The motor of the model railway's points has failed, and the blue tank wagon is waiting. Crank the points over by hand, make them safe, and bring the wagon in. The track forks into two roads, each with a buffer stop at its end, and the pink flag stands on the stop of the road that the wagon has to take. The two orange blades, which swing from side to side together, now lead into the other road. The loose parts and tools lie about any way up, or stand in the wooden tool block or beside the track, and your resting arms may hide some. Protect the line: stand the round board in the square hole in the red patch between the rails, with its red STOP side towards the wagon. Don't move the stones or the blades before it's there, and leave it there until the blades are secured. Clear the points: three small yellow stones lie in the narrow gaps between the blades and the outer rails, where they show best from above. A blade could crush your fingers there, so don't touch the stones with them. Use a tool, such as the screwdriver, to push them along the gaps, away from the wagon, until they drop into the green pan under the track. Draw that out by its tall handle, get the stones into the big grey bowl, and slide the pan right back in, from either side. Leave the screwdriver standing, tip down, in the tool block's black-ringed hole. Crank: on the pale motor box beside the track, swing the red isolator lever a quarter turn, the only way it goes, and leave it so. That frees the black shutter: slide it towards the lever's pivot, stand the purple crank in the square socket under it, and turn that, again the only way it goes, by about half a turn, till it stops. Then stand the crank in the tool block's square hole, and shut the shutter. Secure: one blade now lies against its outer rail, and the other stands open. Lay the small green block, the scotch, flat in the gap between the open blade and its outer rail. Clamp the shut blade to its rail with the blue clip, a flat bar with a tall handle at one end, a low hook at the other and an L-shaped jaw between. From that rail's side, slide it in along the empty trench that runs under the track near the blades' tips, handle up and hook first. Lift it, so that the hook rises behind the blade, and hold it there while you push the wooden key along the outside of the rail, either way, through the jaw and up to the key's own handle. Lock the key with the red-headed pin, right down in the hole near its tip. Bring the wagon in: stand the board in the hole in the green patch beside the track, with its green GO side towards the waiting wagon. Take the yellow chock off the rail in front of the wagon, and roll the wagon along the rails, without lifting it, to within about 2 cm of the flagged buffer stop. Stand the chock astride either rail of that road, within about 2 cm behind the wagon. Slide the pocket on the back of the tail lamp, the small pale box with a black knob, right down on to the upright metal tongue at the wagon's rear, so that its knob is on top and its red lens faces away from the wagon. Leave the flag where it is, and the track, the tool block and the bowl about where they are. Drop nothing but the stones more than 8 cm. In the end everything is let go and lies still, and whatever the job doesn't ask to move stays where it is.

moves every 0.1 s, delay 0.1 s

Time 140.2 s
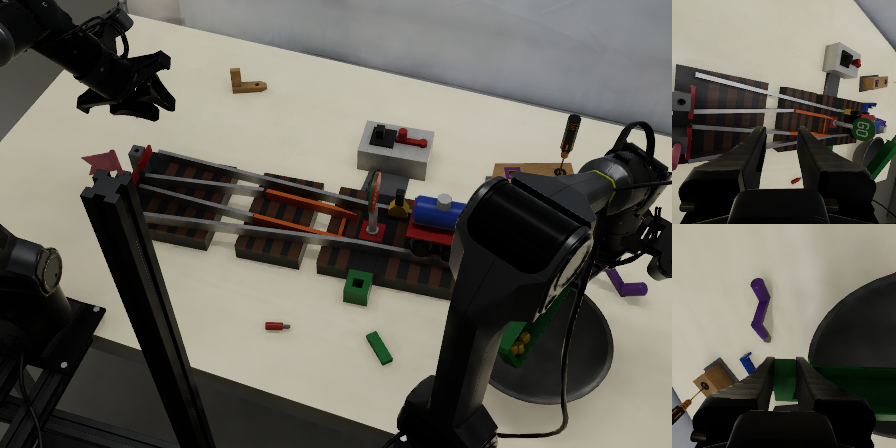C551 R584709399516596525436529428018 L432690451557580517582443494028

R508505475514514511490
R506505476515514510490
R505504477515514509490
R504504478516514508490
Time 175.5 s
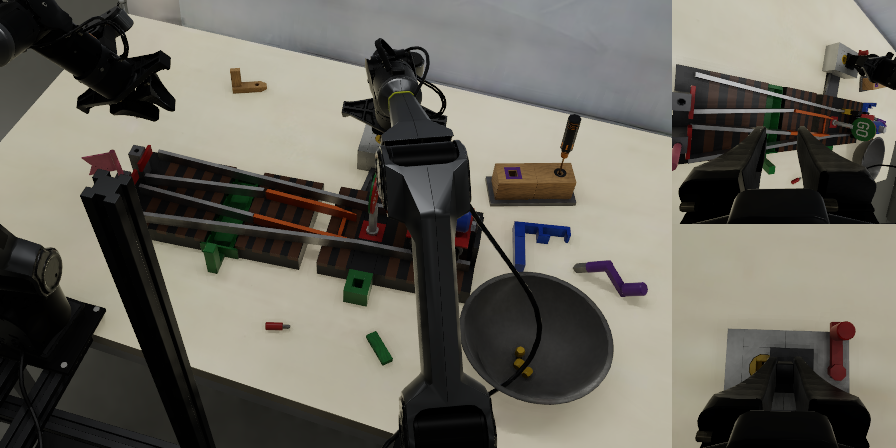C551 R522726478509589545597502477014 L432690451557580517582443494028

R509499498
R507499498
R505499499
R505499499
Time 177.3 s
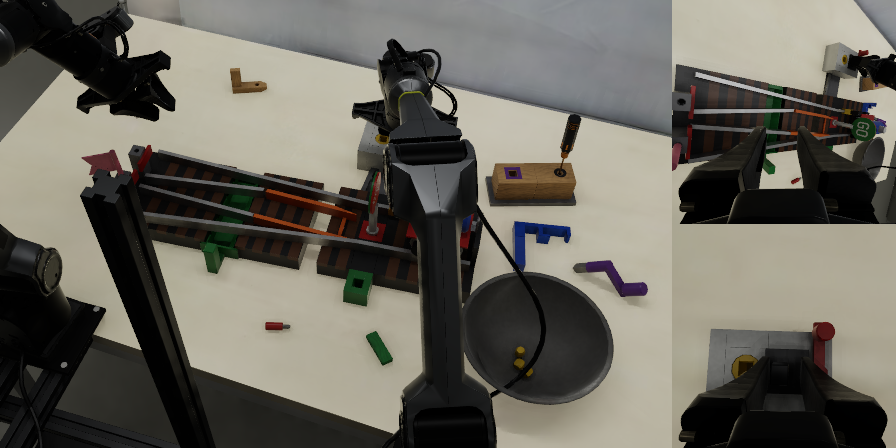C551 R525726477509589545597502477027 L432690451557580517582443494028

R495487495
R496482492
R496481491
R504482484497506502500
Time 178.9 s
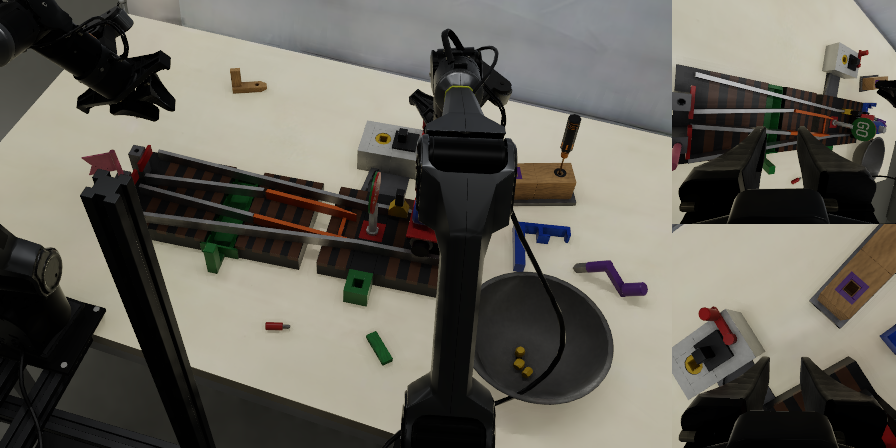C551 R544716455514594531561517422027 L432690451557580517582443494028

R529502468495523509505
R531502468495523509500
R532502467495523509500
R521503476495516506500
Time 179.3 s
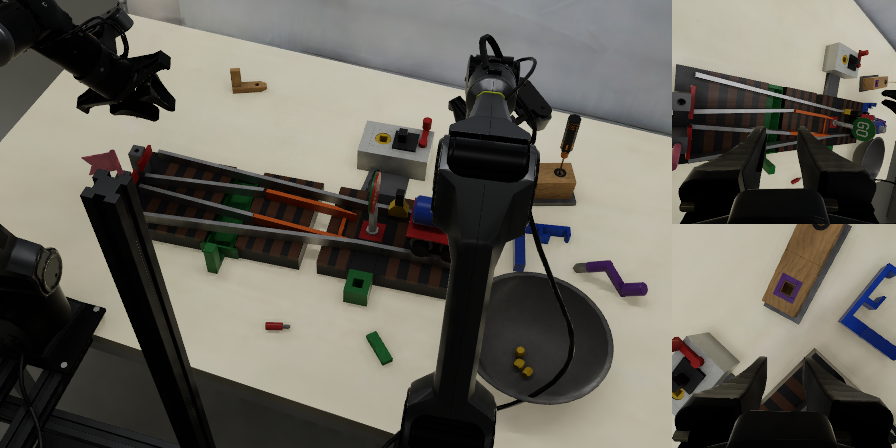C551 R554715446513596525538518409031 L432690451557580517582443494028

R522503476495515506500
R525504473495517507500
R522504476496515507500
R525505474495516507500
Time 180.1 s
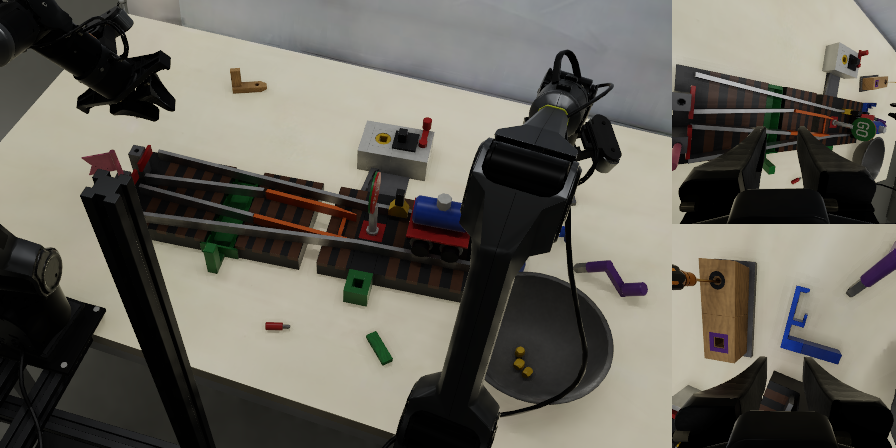C551 R571716434510598517507517402032 L432690451557580517582443494028

R521509476495515507500
R524511474495516508500
R526513473495517509500
R520511478495514508500
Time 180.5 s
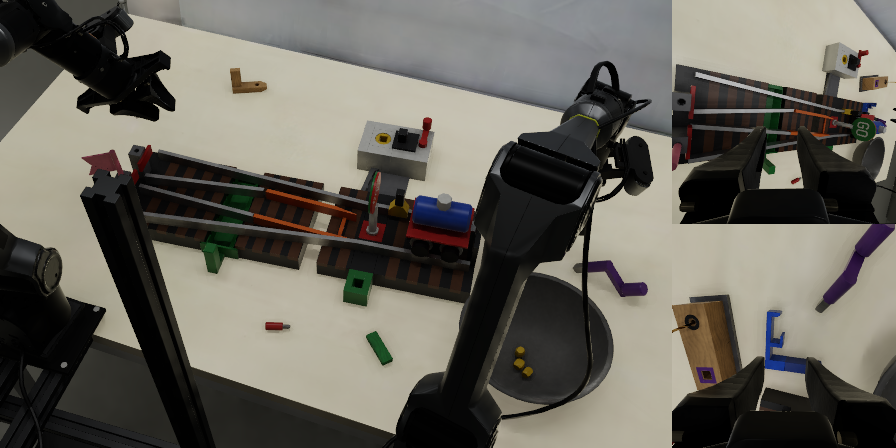C551 R579716427507599514489515402036 L432690451557580517582443494028

R522510477496516508500
R525510476496518509500
R519509481497515508500
R520509481497515508500
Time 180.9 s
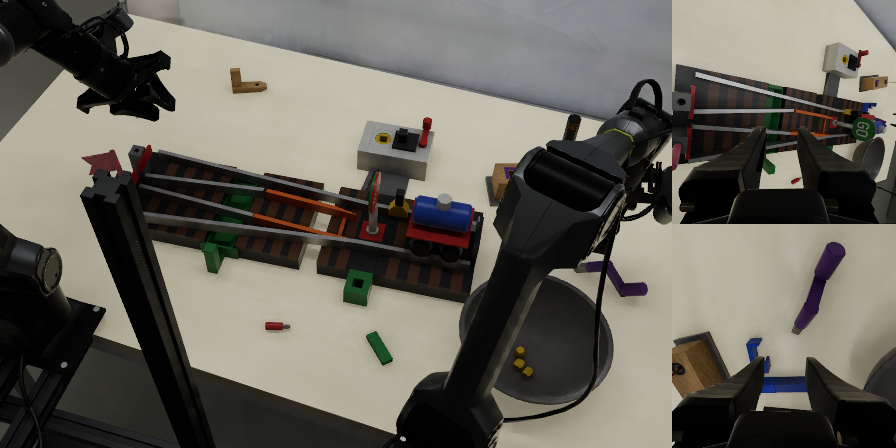C551 R588719420502599511470511405036 L432690451557580517582443494028

R518509483497514507500
R518509484497514507500
R514512485497512507500
R510514489498510506500
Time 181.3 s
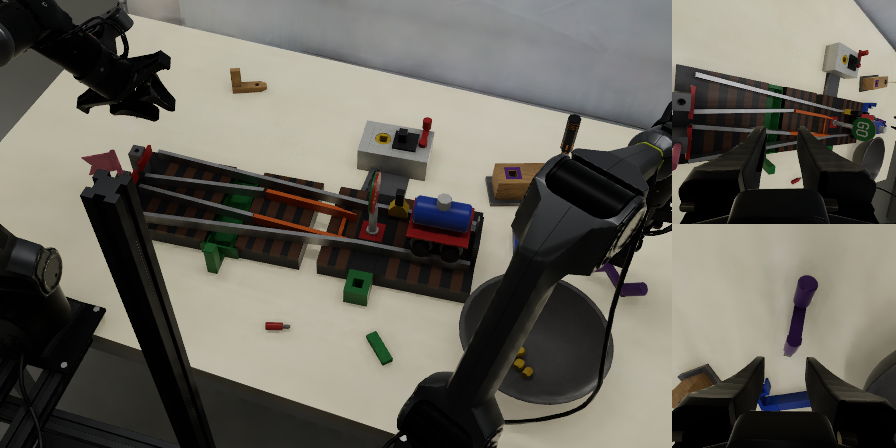C551 R595720415499600510456508411036 L432690451557580517582443494028

R506515491498508506500
R504513493498507505500
R504511494498506504500
R504510495499506503500
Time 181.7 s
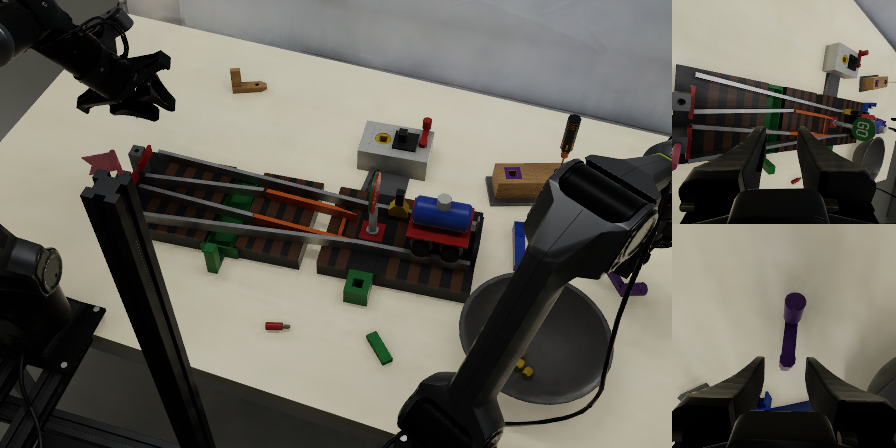C551 R598724412496600508448505415036 L432690451557580517582443494028

R505510496499505503500
R505511496499505503500
R503510496499504504500
R502507497499503503500
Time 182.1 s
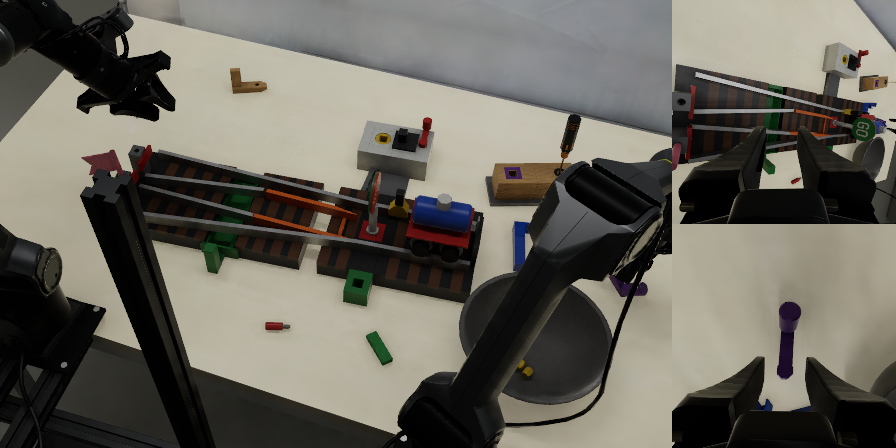C551 R599726411495600508445504416036 L432690451557580517582443494028

R501505499499503502500
R500504499
R500504499
R499504499
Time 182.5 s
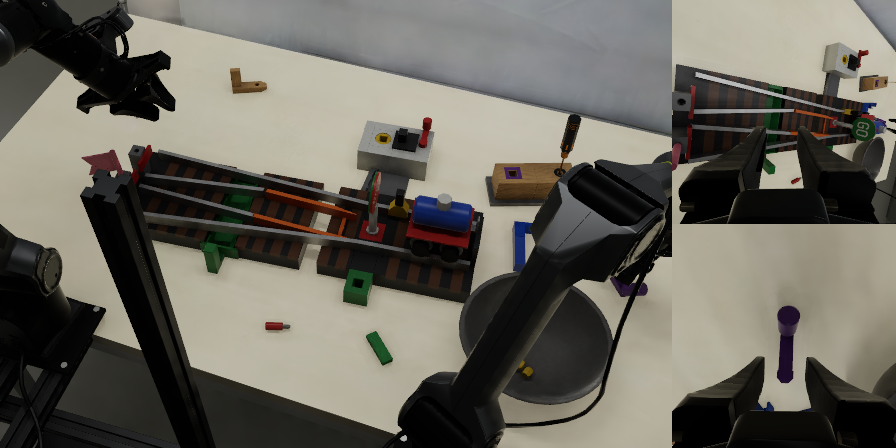C551 R599726411494600508444503418036 L432690451557580517582443494028

R499504499
R500502499
hold
hold
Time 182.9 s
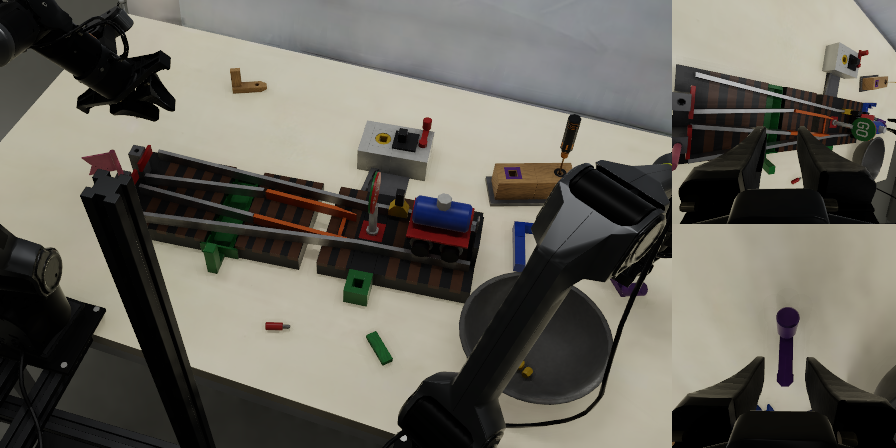C551 R599727411494600507443502418036 L432690451557580517582443494028

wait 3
R498507501
R497513501
R497516502
R496513501
R496511502
R495510502
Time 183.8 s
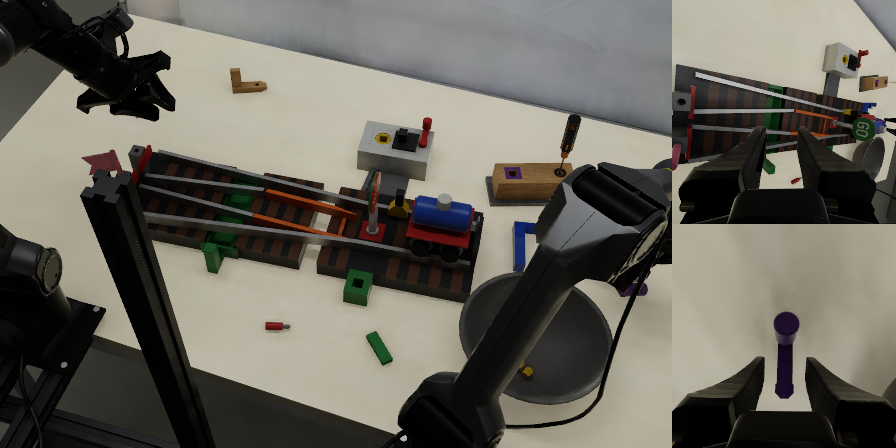C551 R599731411493599507442502419036 L432690451557580517582443494028

R495511502
R495512502
R495512501
R495511501
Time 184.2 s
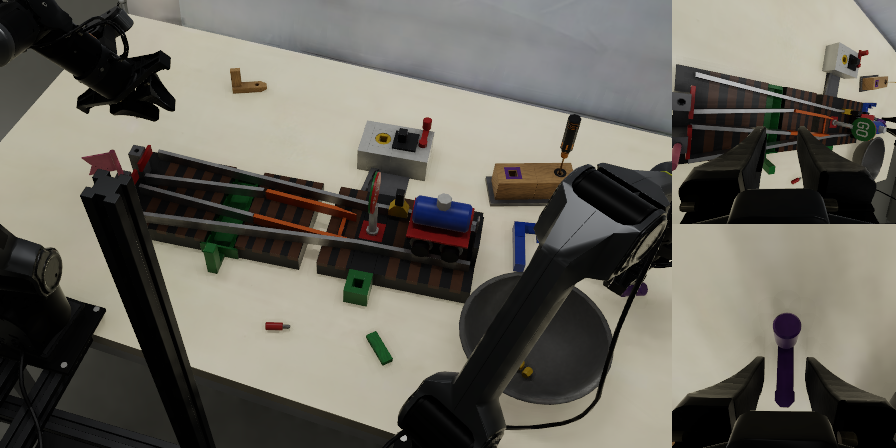C551 R599734411493599507442502419036 L432690451557580517582443494028

R496508501500499500490
R496505501500499500490
R496504501500499500495
R496503501
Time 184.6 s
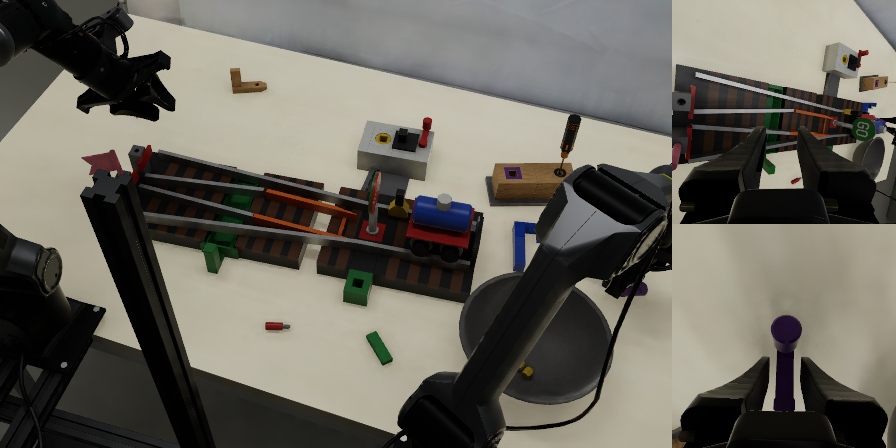C551 R598735411493599508441502419027 L432690451557580517582443494028

R496503501
R496503501
R497502500500499501493
R498501500500500500493
hold
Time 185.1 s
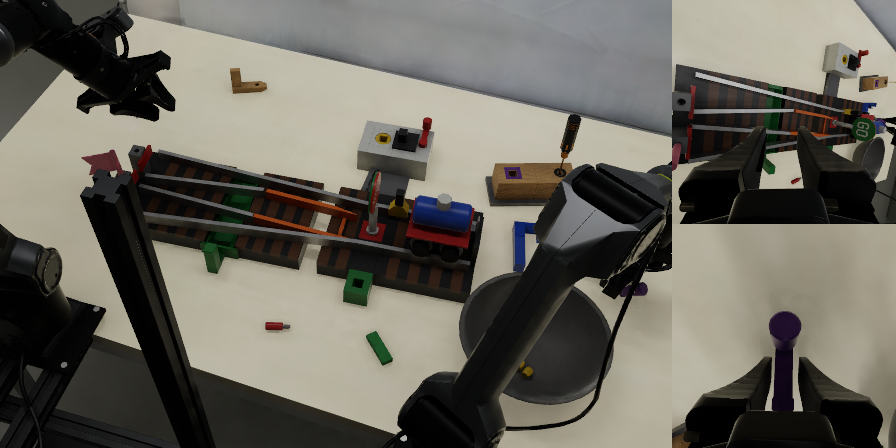C551 R598736412493599507442502419022 L432690451557580517582443494028

hold
hold
hold
R501499500500500500481
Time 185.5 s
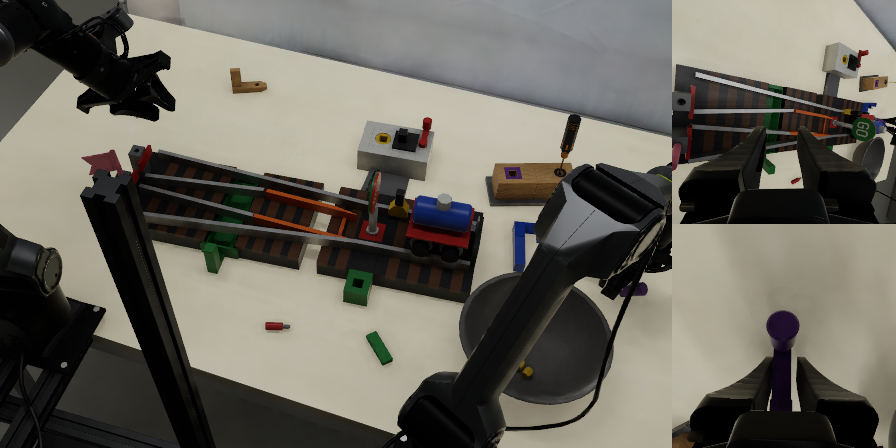C551 R597736411493599507442502419020 L432690451557580517582443494028

R501499500500500500481
R501499500500500500488
R501499500500500500488
R501499500500500500488
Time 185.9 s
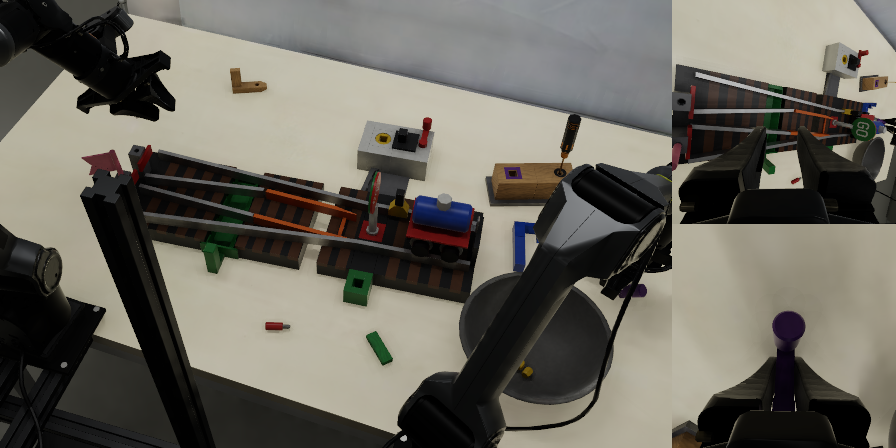C551 R598736412493599508442502419014 L432690451557580517582443494028

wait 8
R500493500
R500486500
R500482499
R498478498
R493470503501496498490
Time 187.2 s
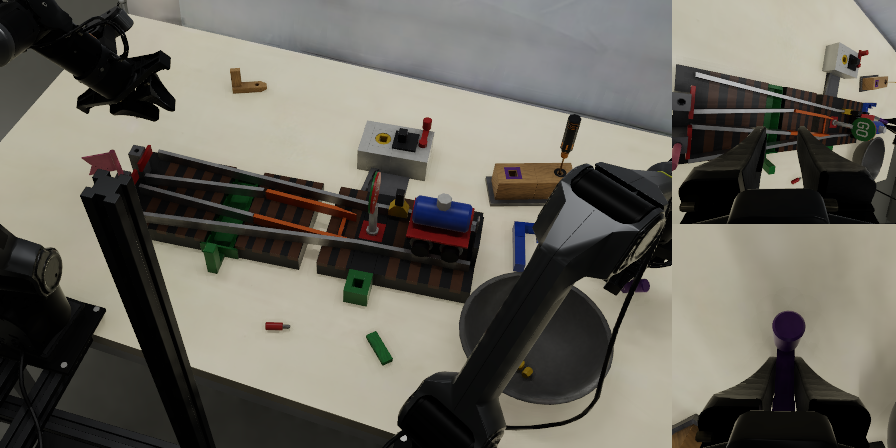C551 R598733412493599508442503419014 L432690451557580517582443494028

R488463508501491496490
R482464515502484493490
R478469520502480491490
R477476521502477490490
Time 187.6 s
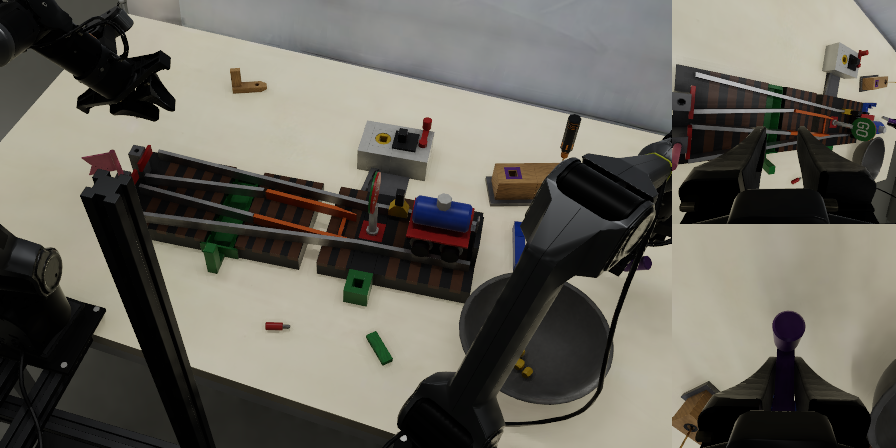C551 R594722417498599511452509413014 L432690451557580517582443494028

R478482520501476490490
R479485519501476490490
R481487519502476489490
R479486520503477488490
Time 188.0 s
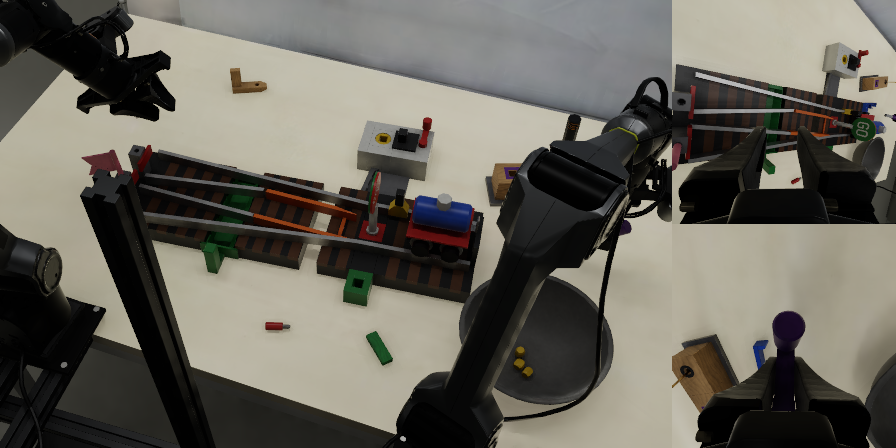C551 R587717424504599513478514403014 L432690451557580517582443494028

R477486521503477488490
R473485523503477488490
R470485525504477487490
R468487525504479488490
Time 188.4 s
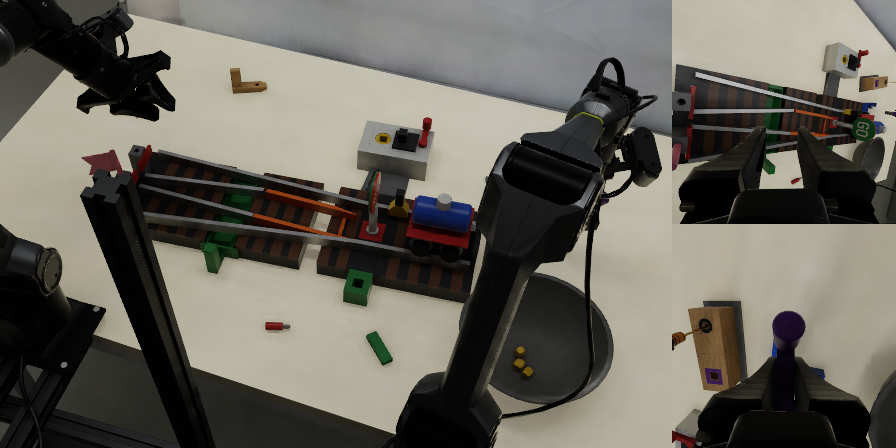C551 R580714431511598518501518402014 L432690451557580517582443494028

R466489526504481489490
R470491522504484490490
R471493523504484490490
R472494526504484490490
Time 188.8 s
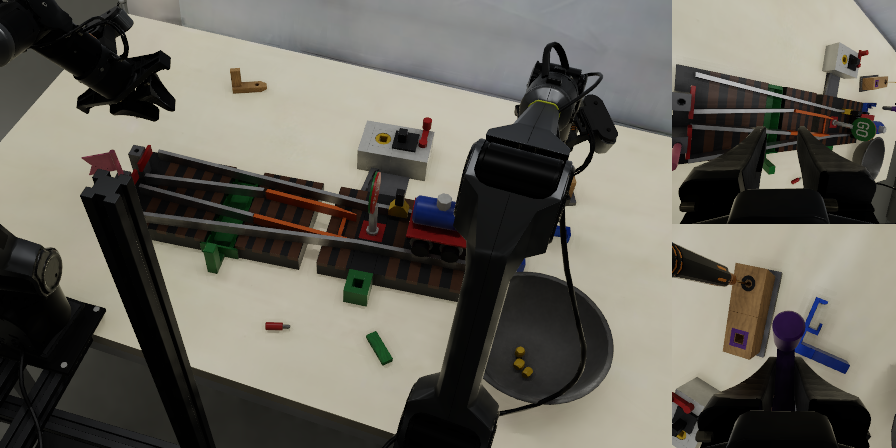C551 R569711439517595525523521405014 L432690451557580517582443494028

R473495526504485491490
R473494528504484491490
R472494532504482490490
R480495526503485491490
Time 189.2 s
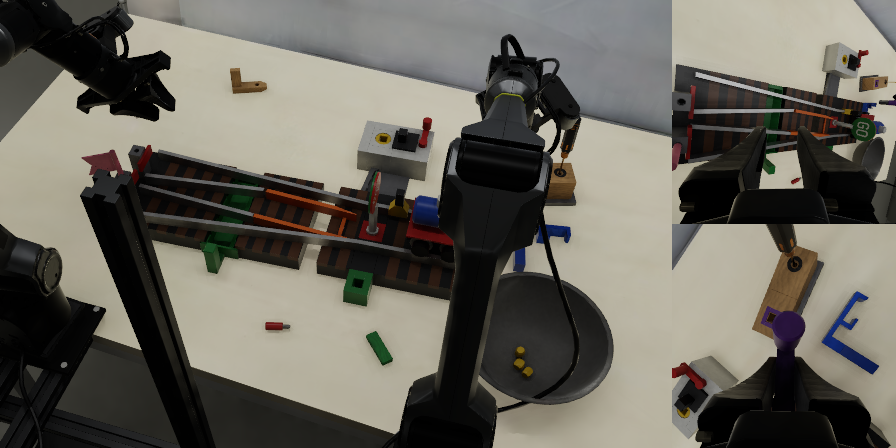C551 R558710449520592533543522412014 L432690451557580517582443494028

R478495526503483491490
R476494528503481490490
R480495523503485492490
R477494525503484491490
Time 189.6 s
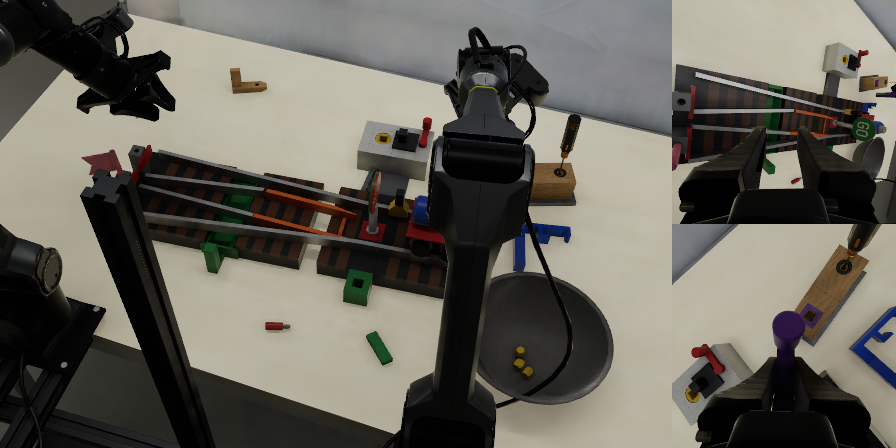C551 R551709457521590539559520422014 L432690451557580517582443494028

R474494527504482490490
R480495522503485492490
R476495524504484491490
R472494526504482491490
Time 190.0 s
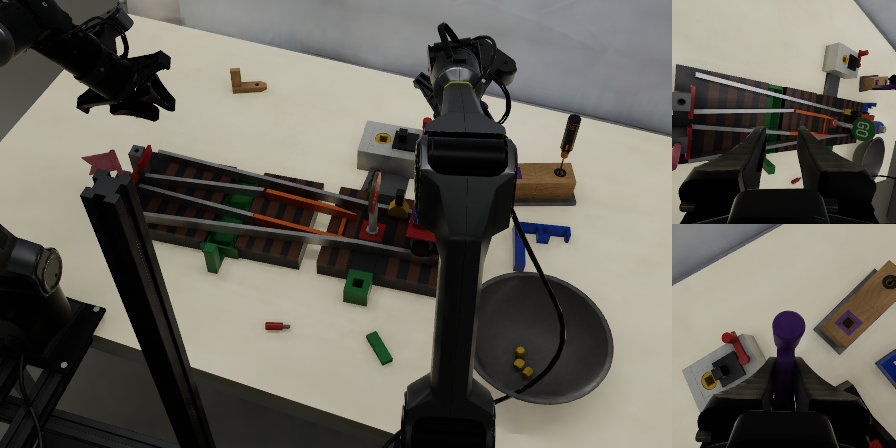C551 R543708463521587544572517433014 L432690451557580517582443494028

R478495523504485492490
R474495523504484491490
R469495525505483490490
R473495523505485491490
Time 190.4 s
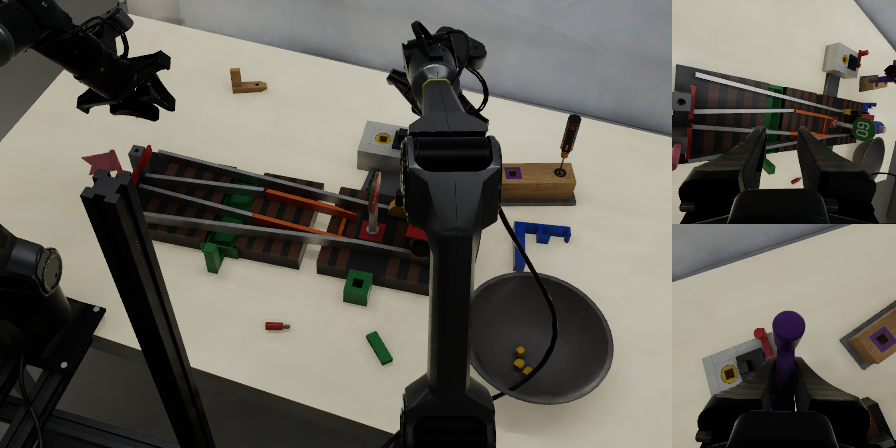C551 R536708470520585549582513444014 L432690451557580517582443494028

R470496524505484491490
R469497524505484491490
R471498523505484492490
R481497516504489494490
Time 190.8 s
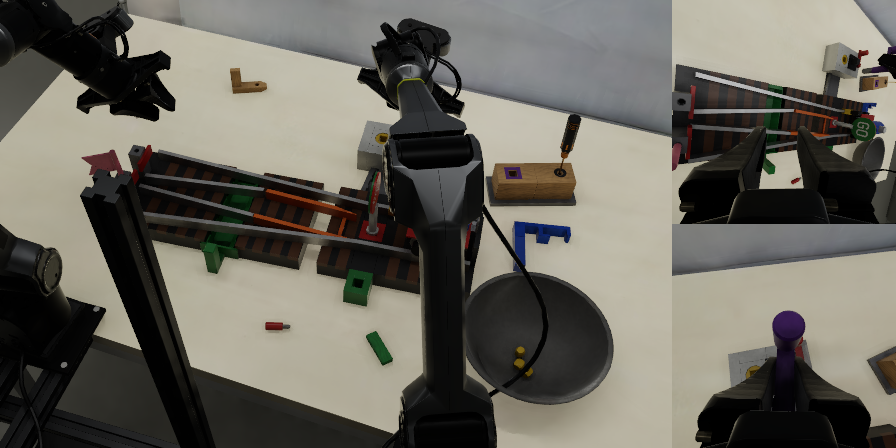C551 R526709477518581556591508459014 L432690451557580517582443494028

R486501513503491495490
R489504512503492495490
R489506512503492495490
R488506511503493496490
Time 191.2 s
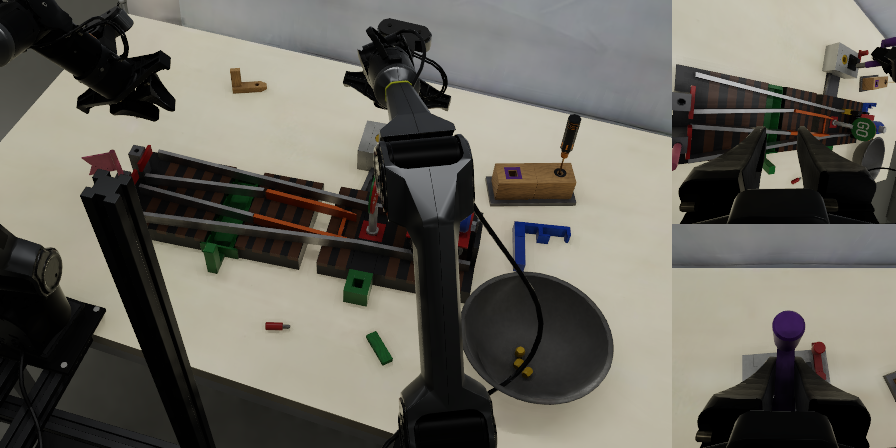C551 R522711480516580558595505468014 L432690451557580517582443494028

R489504510503494497490
R490501509503495497490
R492500508503495497490
R492500508503495497490
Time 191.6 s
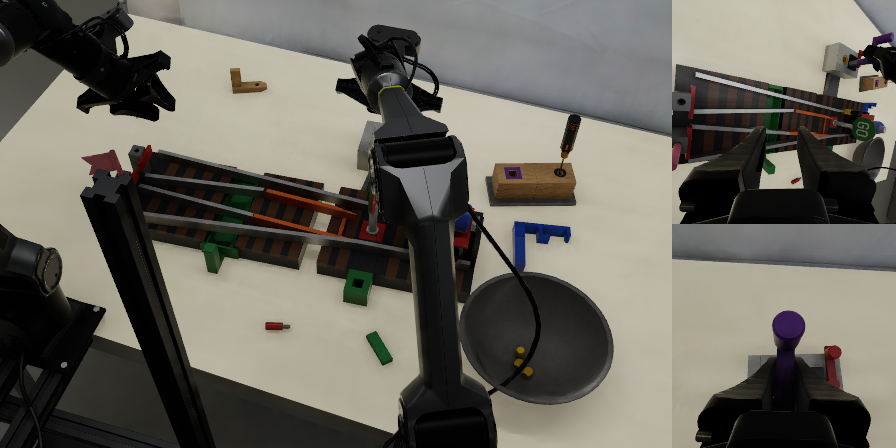C551 R519714482515579559596503472014 L432690451557580517582443494028

R492500508503495497490
R493499507503495497490
R494497506503496498490
R496495505503497498490
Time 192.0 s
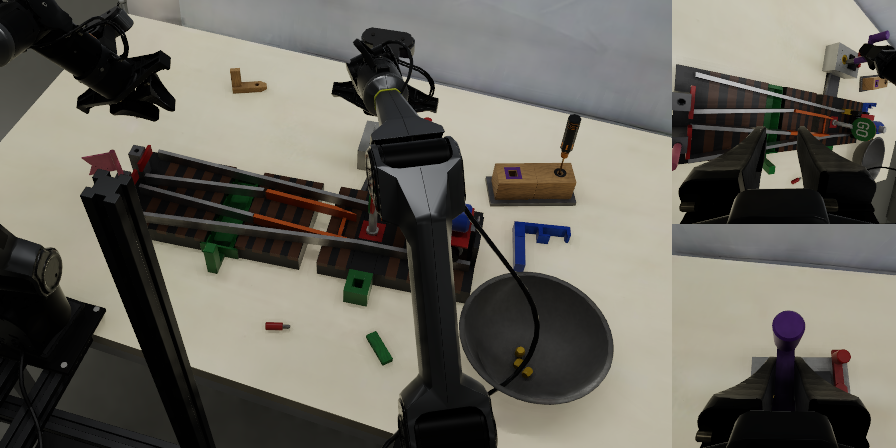C551 R518716483514578561597502475014 L432690451557580517582443494028

R497495504502497498490
R497496503502498499490
R497496503502498499490
R497496503
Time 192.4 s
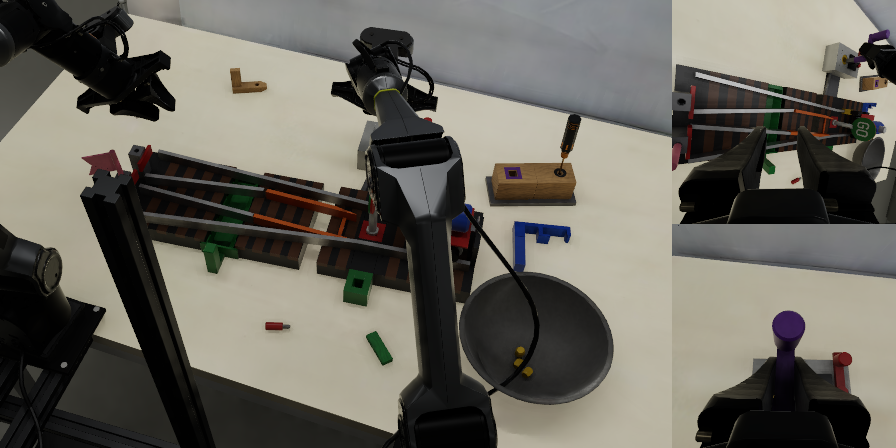C551 R518715484514577562597501476014 L432690451557580517582443494028

R498497501
R499498501
hold
hold
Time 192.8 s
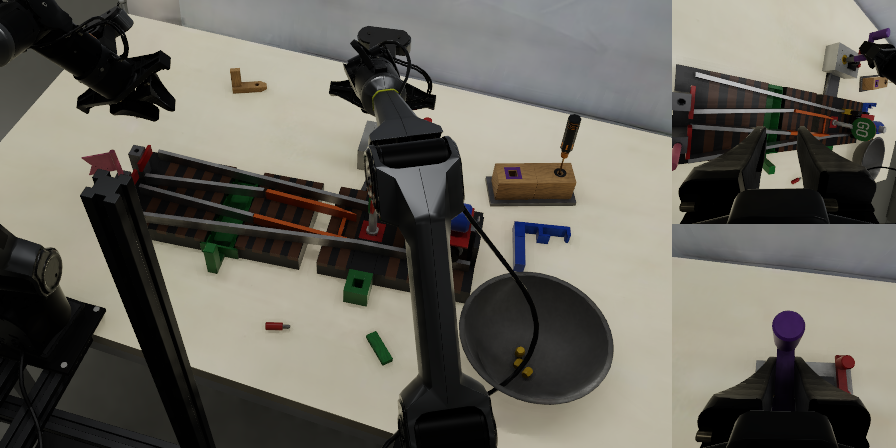C551 R517715484514577562597501477014 L432690451557580517582443494028

hold
R501501500499500499490
R502503500
R502505499
R502508498
R501510498
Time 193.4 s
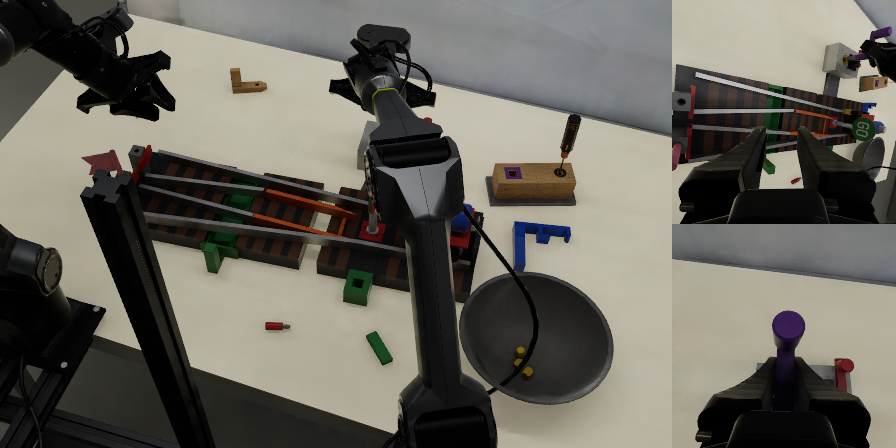C551 R517715485514576563597500478014 L432690451557580517582443494028

R501512499
R501513499
R500514498
R500512498
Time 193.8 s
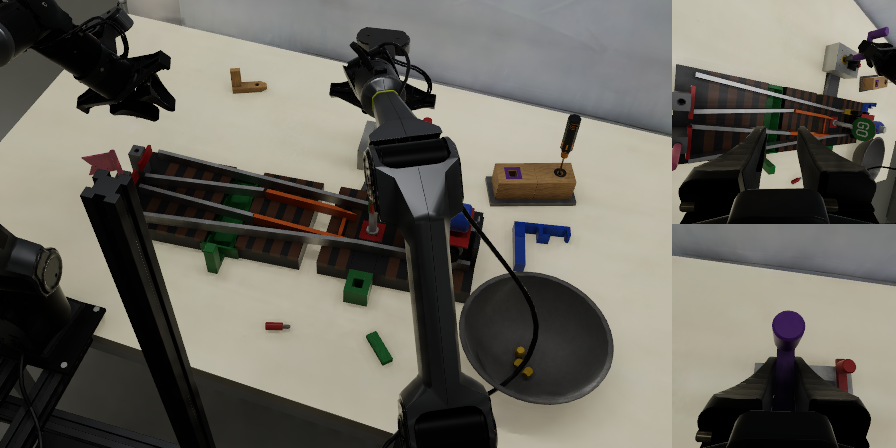C551 R517716485514576563598499478014 L432690451557580517582443494028

R501510497
R501508497
R501507497
R501507497
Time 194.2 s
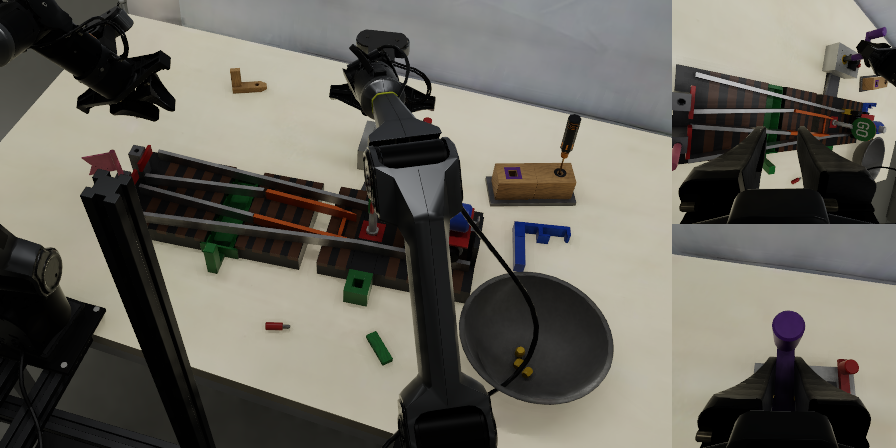C551 R517717485514576563598499478014 L432690451557580517582443494028

R501507497
R501507497
R501505498
R500503499
R500502499
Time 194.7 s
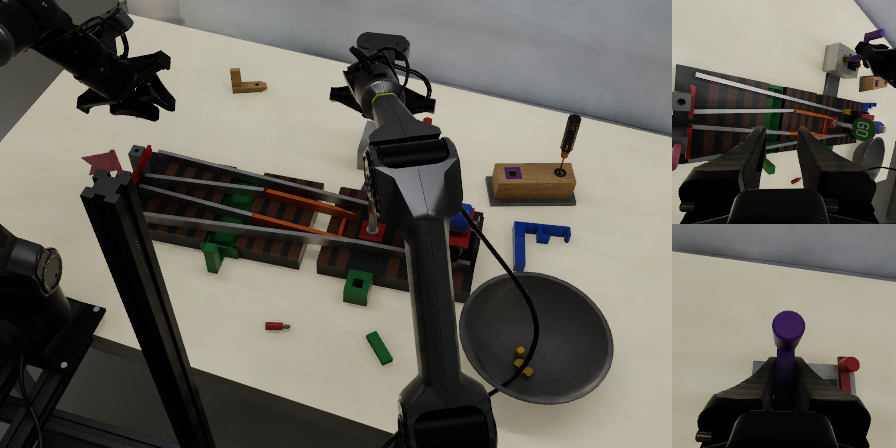C551 R518718485515577562597500478014 L432690451557580517582443494028

R500502499
R500502499
R500502499
R500502499
R500502499
R500502499
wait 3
R500503500498500500490
R501504502
R501507502
R500506501
R500502501
R500503501
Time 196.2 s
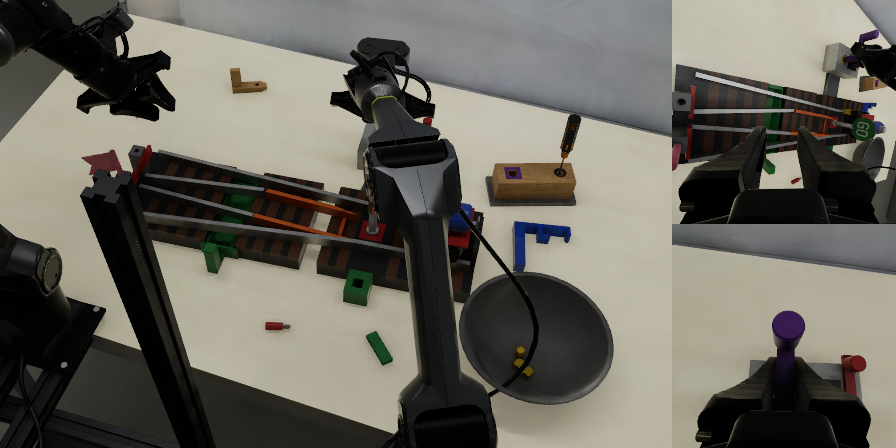C551 R518721485515578561597499478014 L432690451557580517582443494028

R500505501
R500504501
R500502501
hold
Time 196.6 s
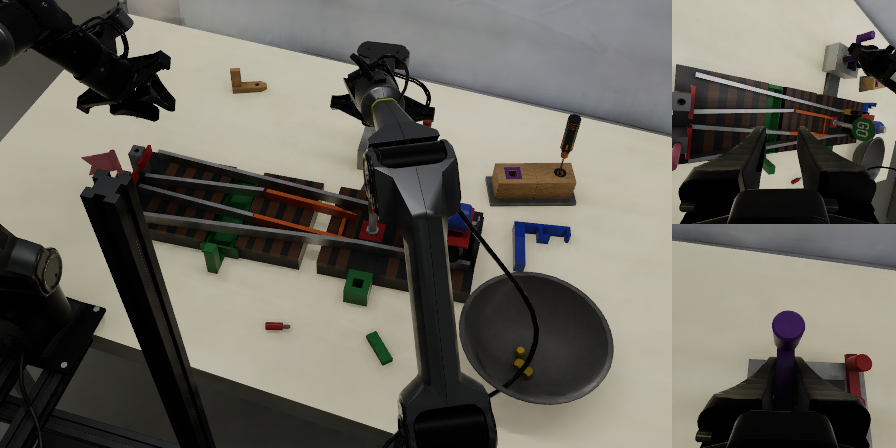C551 R518723485515578561597499478014 L432690451557580517582443494028

hold
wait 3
R500499500500499500517
R500499500500499500517
R500499500500499500512
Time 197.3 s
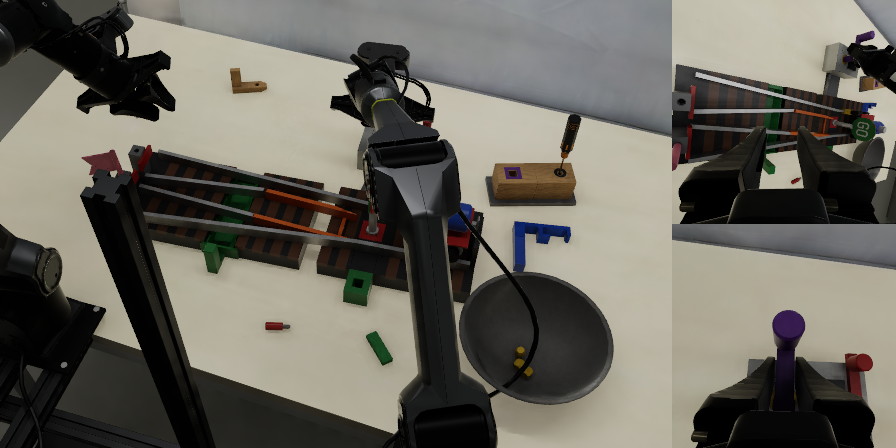C551 R518724485515578561597499478023 L432690451557580517582443494028

R500498501
R500498501
R500498501
R500498501
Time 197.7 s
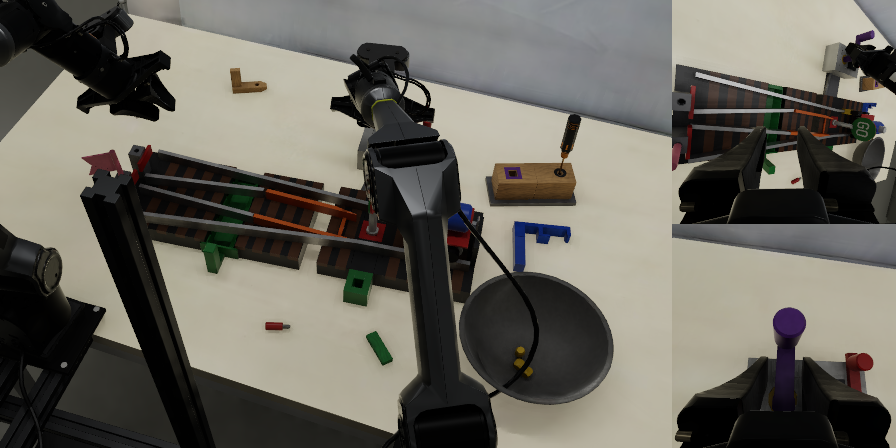C551 R518724485514578560598499478029 L432690451557580517582443494028

R502490507
R505482513
R506479515
R507480513
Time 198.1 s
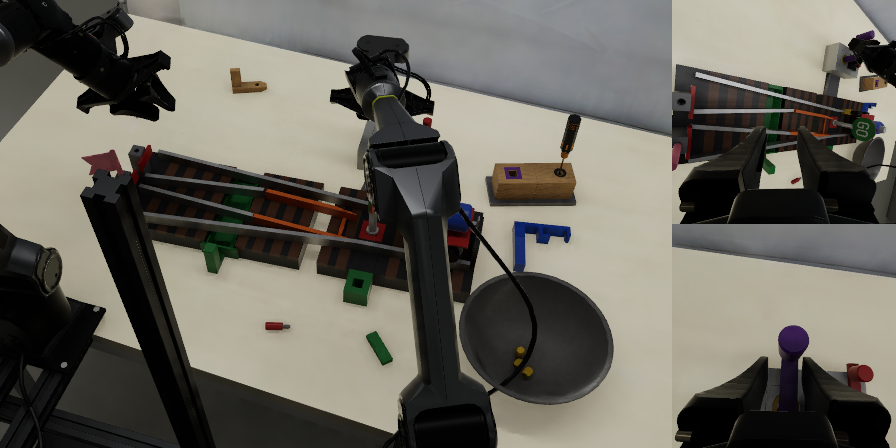C551 R517720488513577562598500479029 L432690451557580517582443494028

R506487508
R505492505
R504497501
R503500499
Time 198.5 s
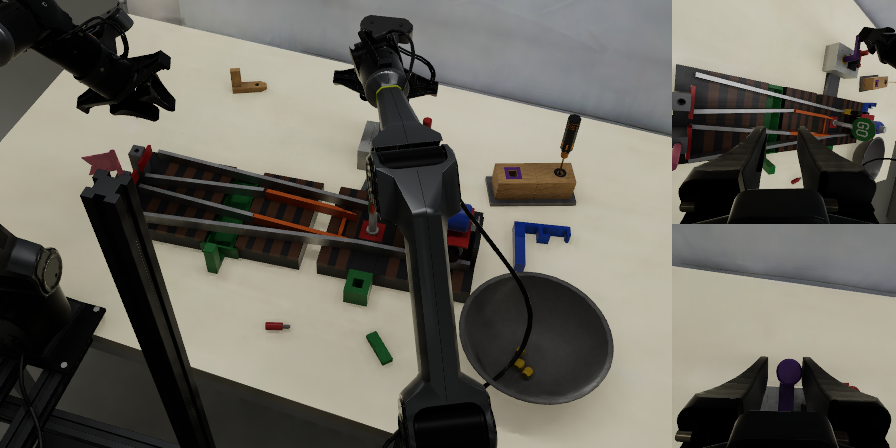C551 R519716492513577562598500479029 L432690451557580517582443494028

R503501498
R503501499
R503501499
R502500499499501499495
